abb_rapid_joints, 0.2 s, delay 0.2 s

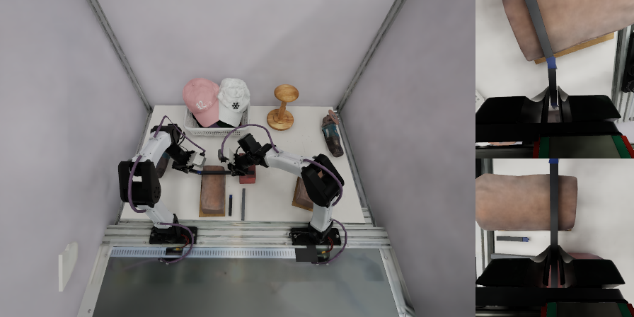R joints 43 106 73 -22 -33 -38, 267 53 83, -3 72 -69, 100 4 0, 14. L joints -2 97 74 -75 24 103, 274 260 97, -14 -42 -90, -97 23 4, 14. Camera -178 15 964, 51 2 -86, 1 -100 -1
T_ROB_R: MoveAbsJ [43.4,106.5,73.2,-22.3,-32.8,-38.0], vmax, fine, tool0;
T_ROB_R: g_MoveTo 13.9;
T_ROB_L: MoveAbsJ [-2.1,97.3,73.6,-74.8,24.3,102.9], vmax, fine, tool0;
T_ROB_L: g_MoveTo 13.8;

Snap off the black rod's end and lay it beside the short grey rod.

T_ROB_R: MoveAbsJ [43.3,106.5,73.3,-22.3,-32.8,-37.9], vmax, fine, tool0;
T_ROB_R: g_MoveTo 0.0;
T_ROB_L: MoveAbsJ [-2.0,85.9,63.0,-64.2,24.8,80.6], vmax, fine, tool0;
T_ROB_L: g_MoveTo 0.0;
